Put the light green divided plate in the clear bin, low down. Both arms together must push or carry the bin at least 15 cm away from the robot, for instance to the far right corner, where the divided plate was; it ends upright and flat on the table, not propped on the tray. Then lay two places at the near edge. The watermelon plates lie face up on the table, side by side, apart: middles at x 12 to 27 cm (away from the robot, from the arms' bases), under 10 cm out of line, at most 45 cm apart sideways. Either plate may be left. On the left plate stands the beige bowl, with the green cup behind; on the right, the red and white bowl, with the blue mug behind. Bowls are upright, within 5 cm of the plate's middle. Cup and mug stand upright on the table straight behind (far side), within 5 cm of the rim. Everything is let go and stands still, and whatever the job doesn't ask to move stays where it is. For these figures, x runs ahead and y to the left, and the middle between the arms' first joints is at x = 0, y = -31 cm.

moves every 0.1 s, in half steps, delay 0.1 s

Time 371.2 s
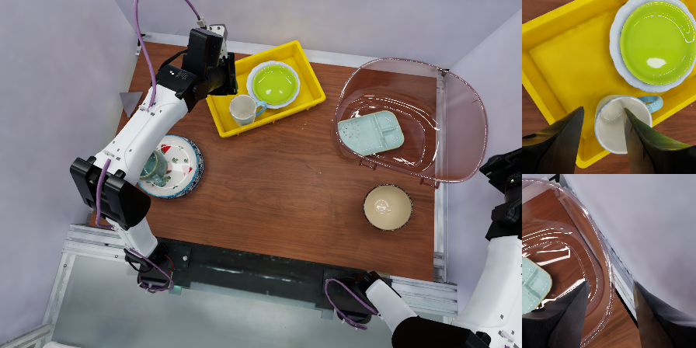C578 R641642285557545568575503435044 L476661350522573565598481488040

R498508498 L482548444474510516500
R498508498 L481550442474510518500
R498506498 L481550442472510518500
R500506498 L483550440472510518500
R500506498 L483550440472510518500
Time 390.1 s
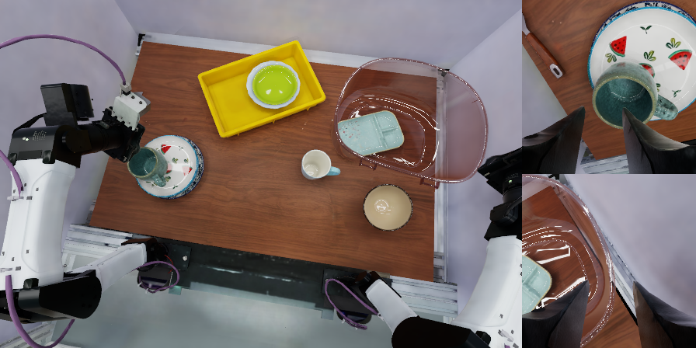C578 R640643285557546568576503435044 L411655301511590543581517444038

L480526487495514497500
L490530489497512494500
L497536490497510494500
L497540490495508495500
L497536490495508495500
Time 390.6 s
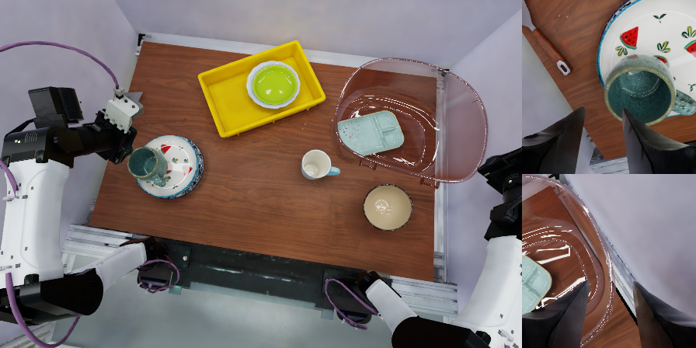C578 R640643285557546568576503435044 L407658301512590543579517442038

L497532494497506494500
L497536492497506494500
L499536490495506495500
L501532490495506495500
L503524490495506495500
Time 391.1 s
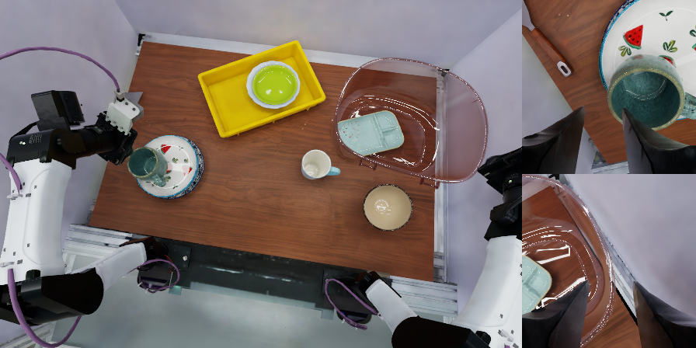C578 R640643285557546568576503435044 L405660302511589544579519441038

L504524489495506495500
L504524487495504493500
L506524485493504493500
L506524485493504493500
L506524485493504493500
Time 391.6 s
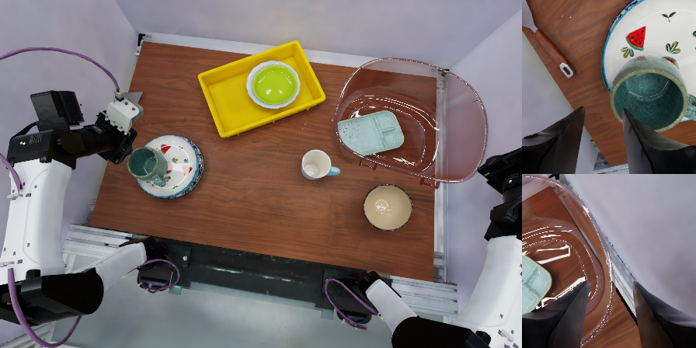C578 R640643285557546568576503435044 L405660302512589545579519441038

L506524485493504493500
L506524485493504493500
L506524485493504493500
L506524485493504493500
L506520487493504495500
L505512491495504497500
L503506495
L503504495
